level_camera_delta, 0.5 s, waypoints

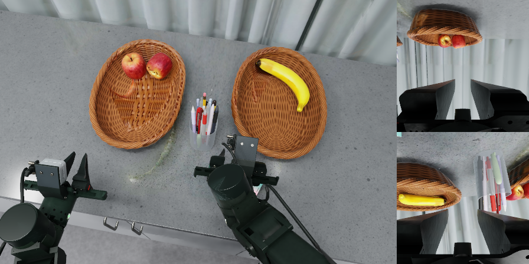R 82 640 245, 2 55 84, -99 -12 10, 41. L -254 615 227, 14 19 97, -99 1 14, 25. Camera 775, 1 90 43, 100 -1 0

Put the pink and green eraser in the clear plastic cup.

R555554446451534506501 L500500500500500500501
